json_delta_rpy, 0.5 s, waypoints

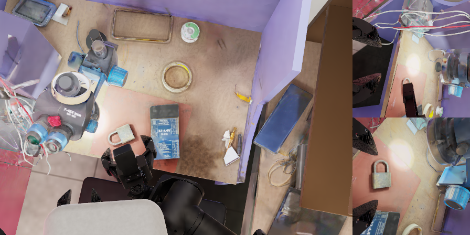R 301 90 48, 60 39 -70, 54 -84 -1, 92. L 140 175 66, 80 20 -57, 25 -97 0, 57. Camera 197 -81 1254, 16 3 -99, 19 -98 0

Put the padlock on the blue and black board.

{"right": {"position": {"x": -6.8, "y": 10.7, "z": -3.1}, "rotation": {"roll": 0.4, "pitch": -1.1, "yaw": 2.1}, "grip": 1.00}, "left": {"position": {"x": 0.2, "y": 0.1, "z": 0.1}, "rotation": {"roll": 0.1, "pitch": 0.1, "yaw": 0.0}, "grip": 0.63}}
